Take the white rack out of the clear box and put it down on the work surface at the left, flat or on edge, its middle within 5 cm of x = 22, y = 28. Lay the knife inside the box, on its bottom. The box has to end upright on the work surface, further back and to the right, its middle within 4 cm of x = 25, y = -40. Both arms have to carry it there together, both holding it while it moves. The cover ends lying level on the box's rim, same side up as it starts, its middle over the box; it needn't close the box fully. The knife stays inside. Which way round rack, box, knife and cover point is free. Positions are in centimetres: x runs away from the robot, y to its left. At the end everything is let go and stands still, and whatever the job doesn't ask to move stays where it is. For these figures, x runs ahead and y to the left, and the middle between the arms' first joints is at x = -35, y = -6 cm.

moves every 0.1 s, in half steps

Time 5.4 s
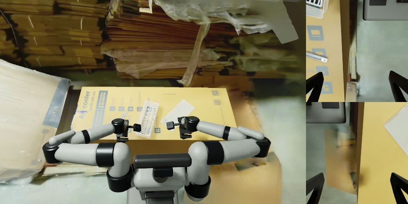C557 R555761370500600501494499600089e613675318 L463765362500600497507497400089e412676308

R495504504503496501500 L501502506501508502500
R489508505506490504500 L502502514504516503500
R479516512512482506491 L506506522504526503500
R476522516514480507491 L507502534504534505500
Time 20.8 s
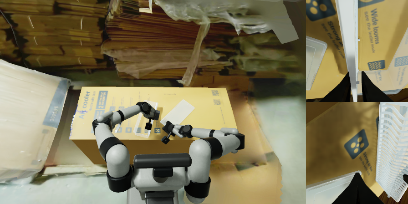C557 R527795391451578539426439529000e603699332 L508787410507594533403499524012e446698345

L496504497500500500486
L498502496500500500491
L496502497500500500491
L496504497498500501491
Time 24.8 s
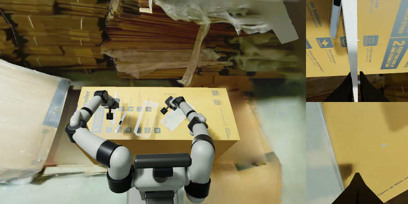C557 R544802443500595532430478568000e564708354 L438769419500594534400499502010e426682331

R488508499 L430526511500492500491
R488508497 L456518505
R489508496 L469522506
R489508496 L464528513501498497491
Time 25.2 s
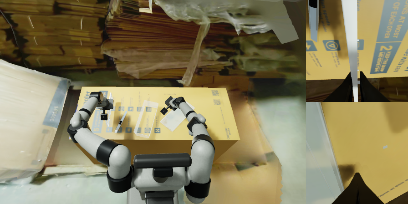C557 R544803443500595532430477568000e564708354 L429773419499594533400499499009e426685332

R491510495 L445536510500494500491
R489510496 L464528504
R491508495 L486526504
R488506494 L495522513
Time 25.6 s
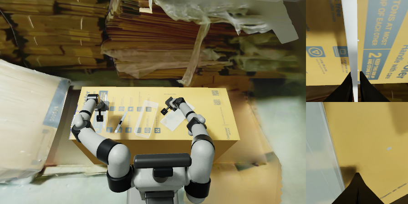C557 R544805442500595532430478568000e563709354 L420780420497594533400498496009e429690335

R489504496 L489524510502498499491
R490502498 L489524505
R490502498 L494518507
R492502497 L502508508
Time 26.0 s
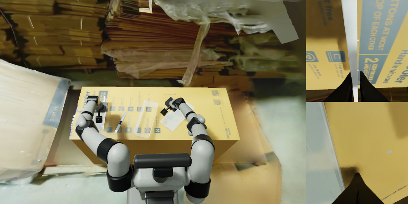C557 R544805442500595531430478567000e563709354 L417785420497595532400498495010e431693337

R495504498 L503506507
R497504499 L503506507
R497502499 L503508505
R496502497 L504508505
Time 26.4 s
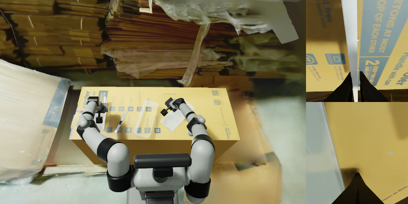C557 R544806442499595532430477567000e563710354 L417787420497595533400498495010e432695338

R495502498 L503502505
R498502496 L503502507
R498504496 L503504505e496512497
R499504498 L504504505502500499522e494512496
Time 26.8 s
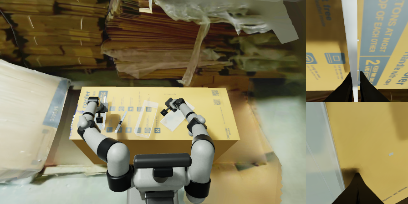C557 R544806442499595532430477567000e564710354 L417788421498594534400499495011e432696338

R501506497 L504502500500500500522
R498504496 L497502499500498500517
R497504495 L496498500
R496504497 L496496502
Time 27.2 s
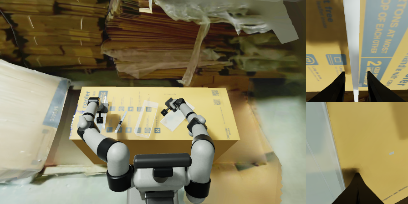C557 R544806442499595532430476567000e564710354 L417788421498594534400499496030e432697338

R498506496 L499496503
R496504497
R496504495
R496504495
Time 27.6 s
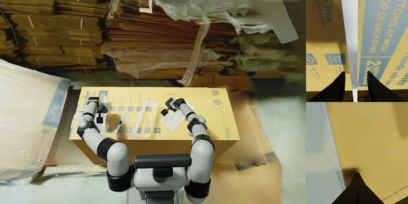C557 R544806442499595532430476567000e564710354 L417788421497594534400499495030e432697338

R496504495
R496504497
R496502497
R498504496
R498502496
R496502497
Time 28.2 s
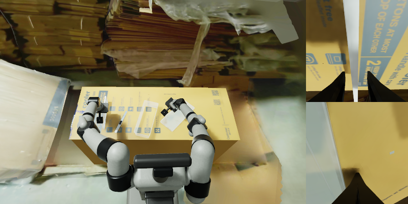C557 R544806442498595532430476567000e564710354 L417788421497594534400499495030e432697338

R498504496
R501504497
hold
R496502497
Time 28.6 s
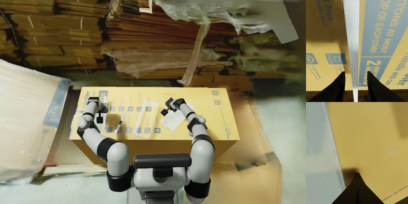C557 R544806442498595532430476567000e564710354 L417788421497594534400499495030e432697337

R496502497
R499504498
R506502493 L500488500
R506500490 L500476500
R516500486 L500466496498502501500
R525500484498502496500 L499454494497504504500
